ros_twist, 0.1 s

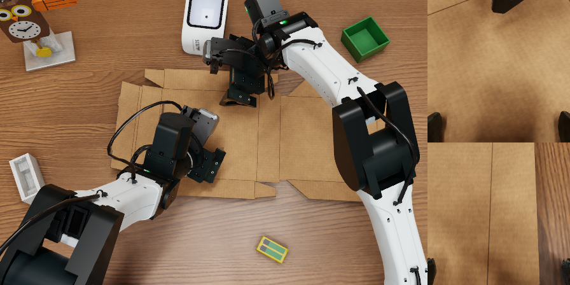R 468 43 30, 2 59 -81, 100 -5 -2, 94. L 337 95 21, 56 -32 -76, -49 -87 0, 83. Camera 35 39 905, 32 3 -95, -1 -100 -4

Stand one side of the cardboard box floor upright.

right_twist: {linear: {x: 0.000, y: 0.000, z: 0.000}, angular: {x: 0.00, y: 0.00, z: 0.00}}
right_gripper: {position: 0.094}
left_twist: {linear: {x: -0.004, y: 0.007, z: -0.004}, angular: {x: 0.01, y: 0.02, z: -0.01}}
left_gripper: {position: 0.082}
